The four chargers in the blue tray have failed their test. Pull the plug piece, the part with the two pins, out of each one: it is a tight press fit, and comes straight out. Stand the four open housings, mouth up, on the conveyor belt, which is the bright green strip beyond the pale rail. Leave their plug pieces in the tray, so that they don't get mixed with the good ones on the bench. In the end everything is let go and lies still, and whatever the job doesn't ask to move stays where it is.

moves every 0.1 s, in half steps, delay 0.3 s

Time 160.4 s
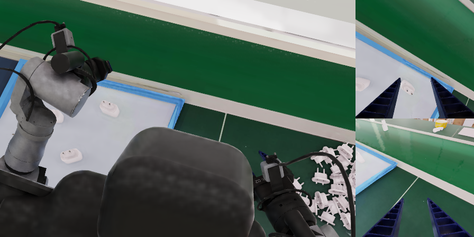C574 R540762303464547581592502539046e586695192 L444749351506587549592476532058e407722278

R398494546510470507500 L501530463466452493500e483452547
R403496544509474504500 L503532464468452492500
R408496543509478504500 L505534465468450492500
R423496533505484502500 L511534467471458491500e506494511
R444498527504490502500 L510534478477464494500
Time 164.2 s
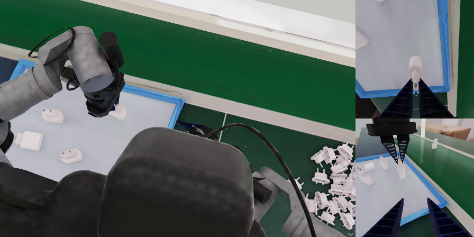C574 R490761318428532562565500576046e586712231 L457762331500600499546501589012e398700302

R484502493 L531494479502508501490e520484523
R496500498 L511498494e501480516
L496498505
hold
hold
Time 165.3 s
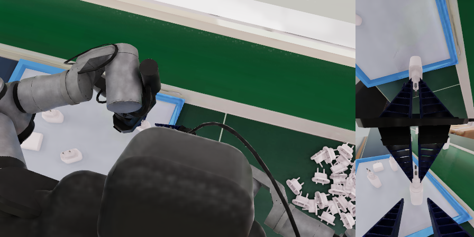C574 R477763317424533557560501580046e579716237 L473759321500600500560500580012e408699310

R492508507
hold
hold
hold
R500500500500500500460
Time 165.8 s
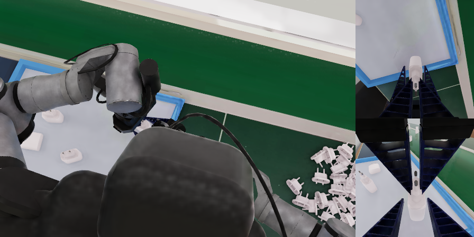C574 R471766322424533557560500580046e573719242 L472759321500600500560500580012e408699310

R500500500500500500460
R500500500500500500469
R500500500502500501474
R500500500502500501474
R498500499500500500475
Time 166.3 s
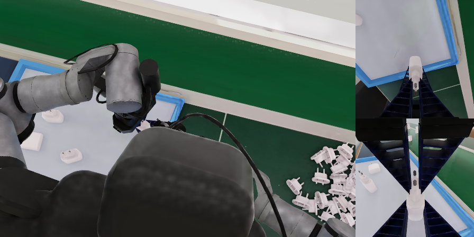C574 R471766322424533557560500580026e573719242 L472759320500600500560500580012e408699310

R498504499 L500490500
R500508500 L502482501
R503514499 L504474500
R503518497 L504472500e491456524
R500510500 L500476500e488446527
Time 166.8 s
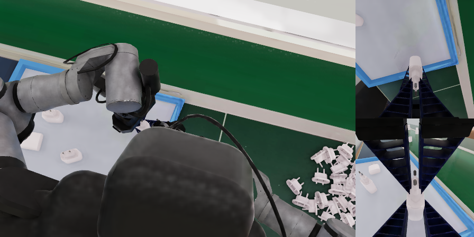C574 R470766322424532557560500580026e572720242 L472758320499600500560501580012e408698310

R500510500 L497478503
R502510501 L499480497
R500508500 L499482497
R499504502 L500490500e494468513
Le493472510
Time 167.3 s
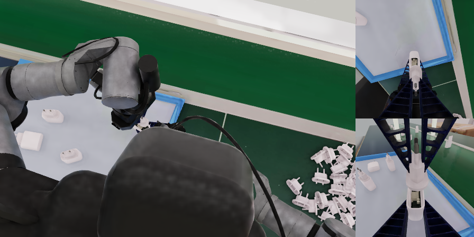C574 R471770322424533557560500580026e572720242 L473751321500600500560500580012e407691314

hold
hold
hold
R525492483 L482500510
R549486465 L468500523
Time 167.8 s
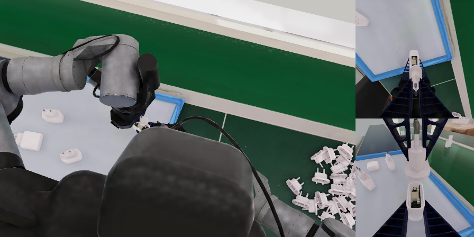C574 R470770322424533557560500580026e572720242 L472749321500600500560500580012e406686316

R583492496500510500490 L440504525500496500490
R601494533500516500490 L422508517500494500490e425452472
R597508575500524500490 L412516486500480500490e415452459
R581518603500528500490 L412524462499468502490
R574522613499530502490 L432552456497460501490
R575524616500530500490 L451574467500454500490
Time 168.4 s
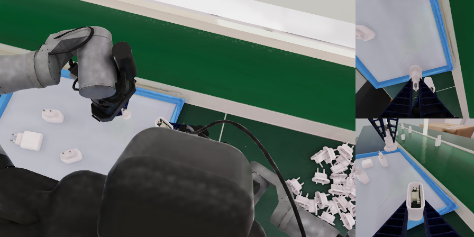C574 R488769324429533562566500575026e580715237 L459750325500600501556499583012e395681311

R573526615500528500490 L472594474497456501490
R571526614500524500490 L487602485497458501490
R557542605498518499490 L495598491498470499490
R542556596498512499490 L494590493497480501490
R516558560 L495572496497490501490e513552477
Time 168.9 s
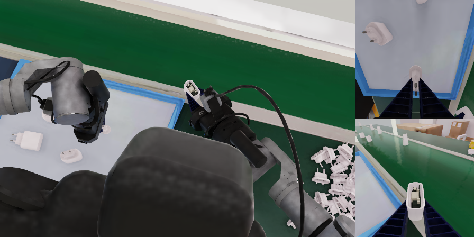C574 R506775352446532578582500557026e573718246 L446767318500600501521499598012e383682300

R503552532 L497556497e511542481
R496536514 L496534498
R502520510 L498520499
R505508504 L498510499
L498504499
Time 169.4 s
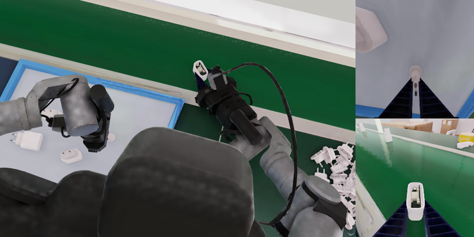C574 R511787369452532581586500551026e561716263 L446786317500600500509500600012e385694295

hold
hold
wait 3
R502500501500500500521 L500500500500500500540
R502500501500500500521 L500500500500500500540
R500500500500500500517 L500500500500500500537
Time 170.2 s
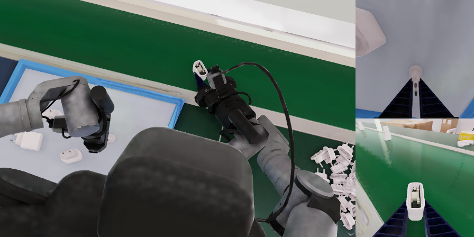C574 R511788370452533581586500551026e559716266 L446788317500600500509500600012e386695295

L500500500500500500517
L500500500500500500505
hold
hold
hold
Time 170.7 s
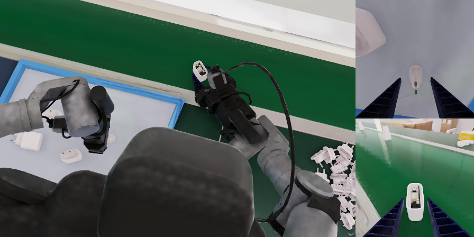C574 R512788370452533581586500551046e560716265 L446788317500600500509500600057e386695295

R509482484 L500480500
R519464469 L500460500
R520442446501498503500 L501434503500496500500
R514426427501494503500 L504418502500494500500
R490432412502488501500 L496410498503486499500
R465440403502482501500 L486408492503476499500
R448452397501478503500 L453440472502472501500e453448463
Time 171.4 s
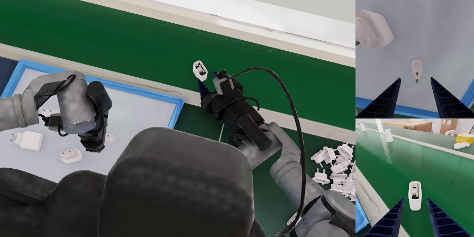C574 R516780362452534581586500551046e571716254 L445778317499600499507501600058e383690295

R446458396502478501500 L430474457500470500500e441436438
R444462397500480500500 L421494446498472499500
R446464401500482500500 L426500451500476500500
R457470421500486500500 L440504457499484502500
R467478439499490502500 L452502465497490501500
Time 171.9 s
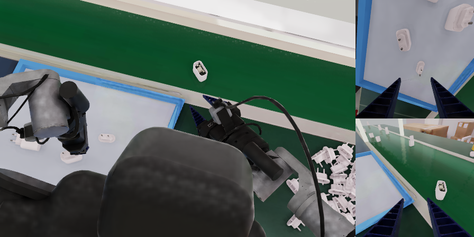C574 R507767336439533572577500564046e585712237 L435763311500600500483500598058e374676289

R481488469 L475500482
R494498489 L492500494
hold
hold
hold
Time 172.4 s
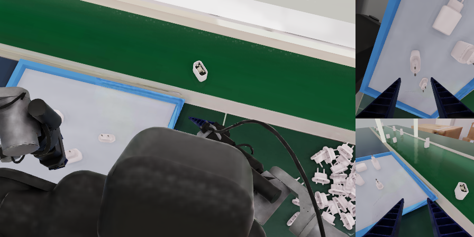C574 R499761321433533566570501571046e588710229 L423764303500600499472500596058e368659282

hold
L502520501
L503542499
L500554496
L498556499
L498542499
L496526498
L496512498
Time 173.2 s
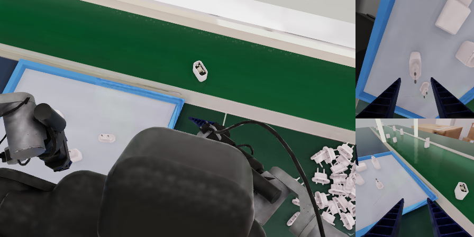C574 R499761321433533566570500571046e588710229 L424772304501600500472500596058e368668280

L498504499
hold
hold
hold
hold
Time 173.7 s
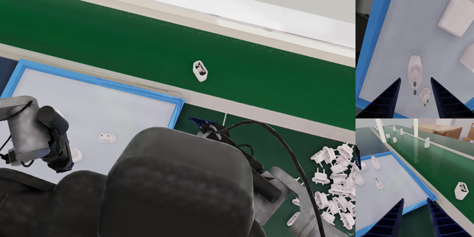C574 R499761321433533566570500571046e588710229 L424777304500600500472500596058e368673279

L499502497500502500460
L499500497500502500460
L500500500500500500460
L500500500500500500476
L500500500500500500489
L500500500500500500489
L500500500500500500489
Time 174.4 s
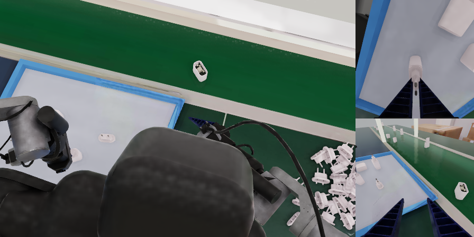C574 R499761321433533566570500571046e588710229 L423777303500600500472500596012e368673280

R492500498 L500470500
R483500494 L502440501
R476498491500496500500 L536428517502514501490
R473500492500494500500 L568432524502526501490
R467500489500492500500 L601454539503546497490
R462500487500490500500 L612476544502560496490
R460500486500490500500 L613486541502564496490
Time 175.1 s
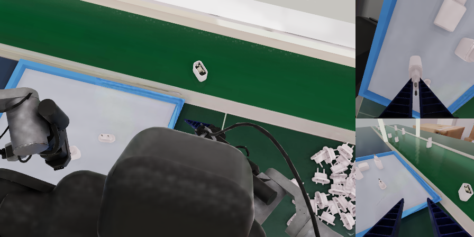C574 R495761320432533565569500572046e586711229 L427766304499600499478501597012e370670284

R460502486500490500500 L604488543503564499490e591564579
R464502488500492500500 L604490541500564500490
R469502490500494500500 L611488542500562500490
R476502491 L593490536502544501490
R479502493500496500500 L574492530502528501490e573486551
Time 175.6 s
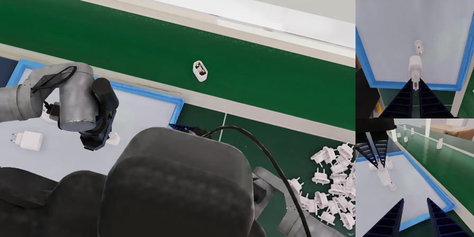C574 R486762316426533559563500578046e585713233 L454760314500600500533500594012e388688301

R488500497 L536496517500514500490e535480529
L511496509
hold
hold
hold
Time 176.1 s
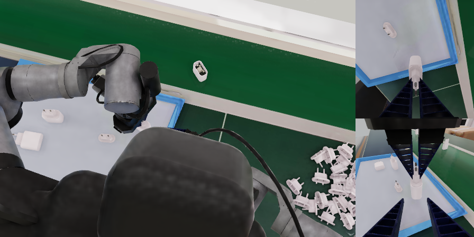C574 R481762314424533557560499580046e582714234 L473758320500600500560500580012e406690314

R483508512
R468514523
R460518530
R458520534
R469516525
R481512518
R491506509
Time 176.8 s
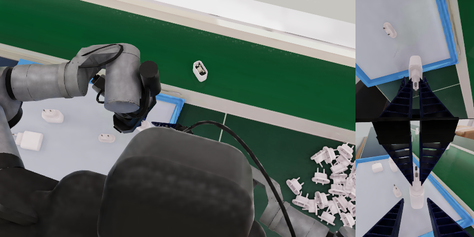C574 R474764319424532557560500580046e577717238 L473758320500600500560500580012e406690314

R497500503
hold
hold
R500500500500500500460
R500500500500500500460
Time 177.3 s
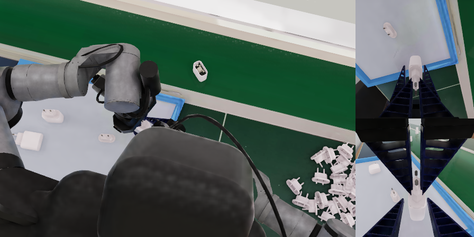C574 R470766322424532557560500580046e573720242 L473758320500600500560500580012e406690314

R502500501500500500468
R500500500500500500475
R500500500500500500475
R500500500500500500475
R500504500 L499490502
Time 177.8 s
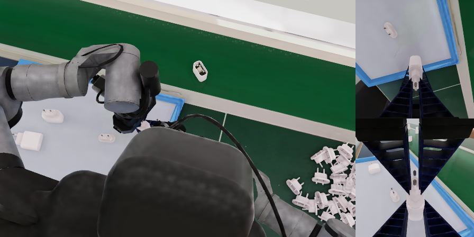C574 R471766322424533557560500580026e573720242 L472759320500600499560500580012e406690314

R500508500 L499480502
R501514498 L501474503
R504524495 L504472500e499462517
R507532494495500496490 L507470499e498456519
R505520498 L501476498
R501508503 L498482495
R502510501 L497482497
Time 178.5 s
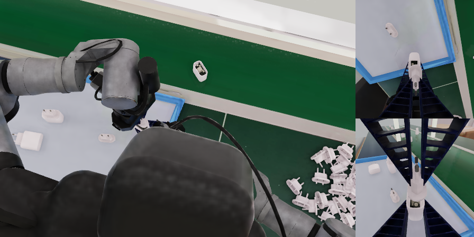C574 R470768322424532557560500580026e572720242 L473754321500600500560500580012e406685316

R499504502 L499488497e499476506
L499496497e499480506
L497500497
L498502495
L498500495
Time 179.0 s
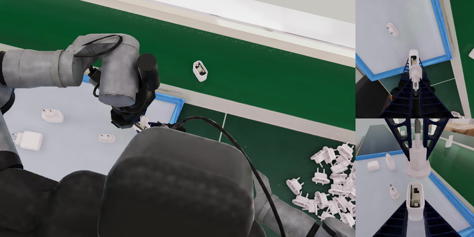C574 R471770322424533556560500580026e572720243 L473749321501600500560499580012e406680318

L498500495
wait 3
R523494484 L485500509
R545486468 L471500520
R581490482500510500490 L456502533
R601490505500518500490 L447504539
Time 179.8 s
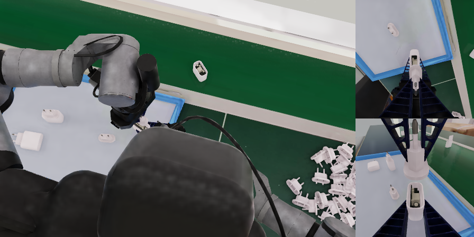C574 R471770321424533556560500580026e573719242 L472749321500600500560500580012e405679318

R607504540500528500490 L433510542500490500490
R600512570500532500490 L426514541500484500490
R596520583500536500490 L431536535500478500490
R594520587500538500490 L443556529500474500490
R593524584500536500490 L462576516499472502490
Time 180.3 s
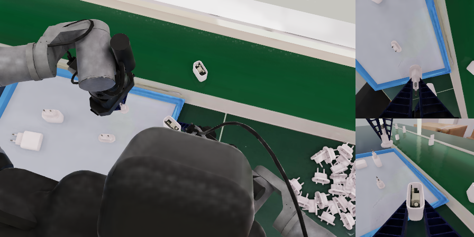C574 R493769324433533567571500570026e580716232 L458751330500600500558500582012e395676313

R597524586500536500490 L479586508499472502490
R595526585500532500490 L495590498498476499490
R591528585500528500490 L495590498498478499490
R571542581500518500490 L497582497498486499490
R547556574500508500490 L497572497499494502490
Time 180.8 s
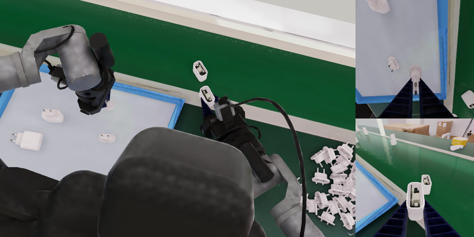C574 R517774347458532585590500544026e572721232 L448767335500600501537499593012e390680308

R522556548 L499554497
R504544526 L499540497e508532488
R495530511 L497526501e503524488
R498518508 L500516500
R498510504 L501506503
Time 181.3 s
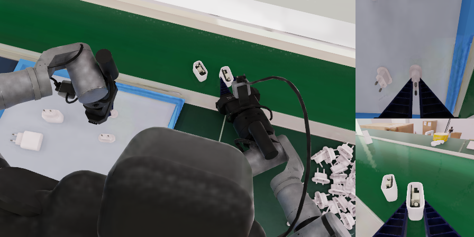C574 R530785364468532589594500534026e566721247 L448785335500600500529500596012e393689306

hold
hold
hold
hold
hold
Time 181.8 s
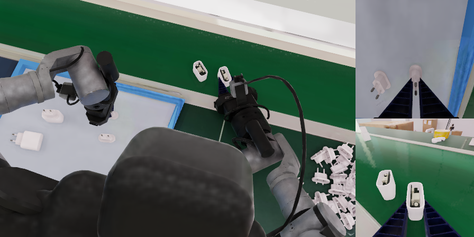C574 R530789366468532589594500534026e563721251 L448788335499600500529500596012e393692305

hold
hold
R500500500500500500521 L499500502500500500540
R500500500500500500521 L499500502500500500540
R500500500500500500517 L500500500500500500537
R500500500 L501500498500500500517
L500500500500500500505
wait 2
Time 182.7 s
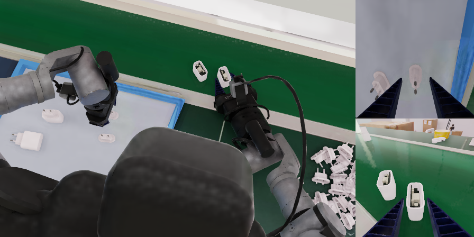C574 R529789366468532589594500534045e564721251 L448788335499600500529500596055e393692305

hold
R508480482 L500474500
R515460463 L500448500
R509438436500496500500 L500412504501498498500
R495424419500492500500 L501394503501496498500
R461432412502480501500 L466404502503492499500
R430444413502472501500 L433424498502486501500
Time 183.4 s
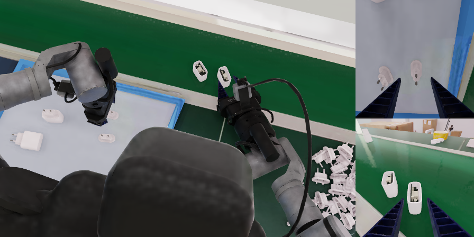C574 R531783360467533589594500535045e569721244 L448780334500600499528501596058e391688305

R412458414500466500500 L398464493499482502500e436444447
R408462414500462500500 L390492491500482500500e439448437
R410462417500464500500 L381506485499480502500
R411462420500468500500 L384504489500484500500
R429470434500478500500 L405504492499488502500
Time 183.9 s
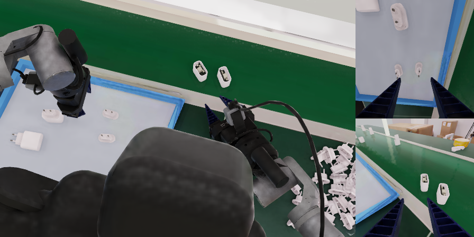C574 R517769338449533579584500554045e582715229 L432763334500600500517500598058e379673299

R446478449500486500500 L424504494499490502500
R471490471500494500500 L462502496
R491498491 L483500499
hold
hold
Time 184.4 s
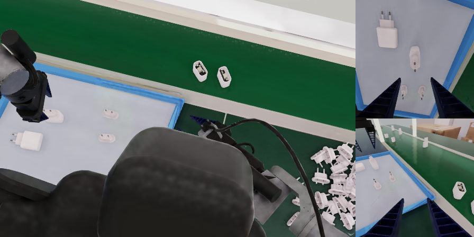C574 R499761322433533567571500570045e587710229 L409764332501600500506500600058e371660289

hold
L498520499
L498542499
L497556497
L498556499
L499542497
L499526497
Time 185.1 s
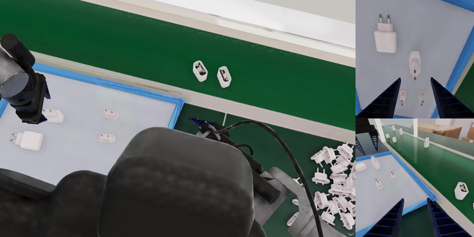C574 R499761321433533567571500571045e587710228 L409769332501600500506500600058e371663288

L496510500
L498504499
hold
hold
L498502499499500502460
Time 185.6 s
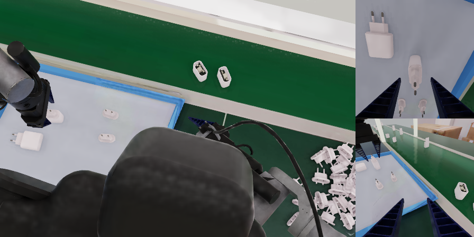C574 R499761321433533567571500571045e587710228 L409776332501600500506500600058e372669289

L498502499499500502460
L500500500500500500460
L498500499502500501476
L498500499500500500489
L499500497500500500489
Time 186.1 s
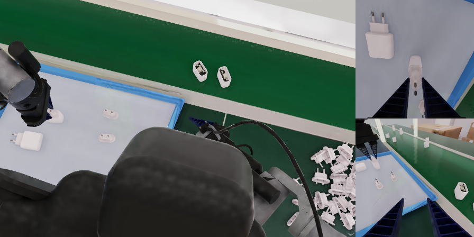C574 R499761321433533567571500571045e587710228 L408777332500600500506500600018e372669289

L500500500500500500489
R495500498 L500474500
R487500494500498500500 L500446500
R480498491500496500500 L533430500502504501490
R476500491500494500500 L570430492502508501490
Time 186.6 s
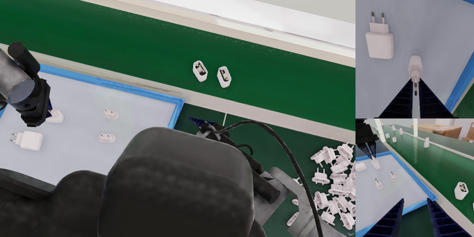C574 R499761321433533567571500571045e587710228 L408776331500600500506500600012e372669289

R472498489502492501500 L605452487501520498490
R470500489502492501500 L617478485501530498490
R466500487499492502500 L628490479502536496490
R463500485499490502500 L626488480501538498490
R465500486500490500500 L625488478501540498490e568582553
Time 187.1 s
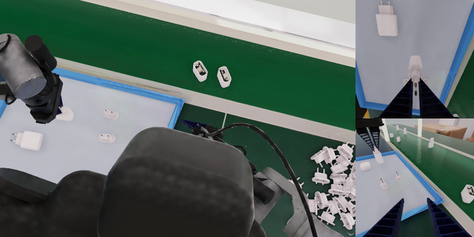C574 R493762319431533564568500574045e586712230 L423762329499600499515501599012e374666293

R466500487500492500500 L625488482501540498490e581574554
R472500489500494500500 L623488481501536498490
R476500489500494500500 L617490485501532498490
R480500491 L593492485501522498490
R482500492 L570494490500514500490
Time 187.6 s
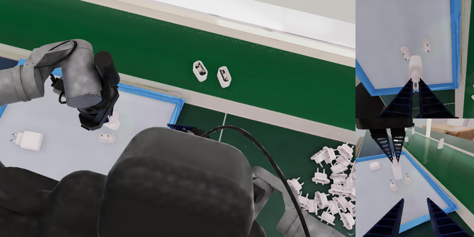C574 R485762316426532559562500578045e584713233 L455760323499600500547501588012e390685306

R489500495 L535498496500506500490
R496498498 L511498501e508488510
Le499486506
hold
hold
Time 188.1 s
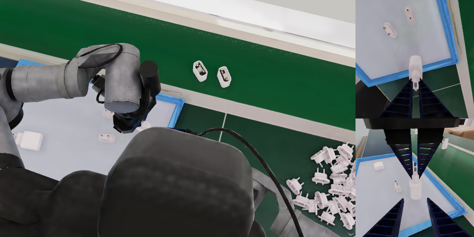C574 R481762314425533557560500580045e582714234 L473759320500600500560500580012e406691314

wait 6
R483508512
R469514523
R460518530
R456522533
R467516524
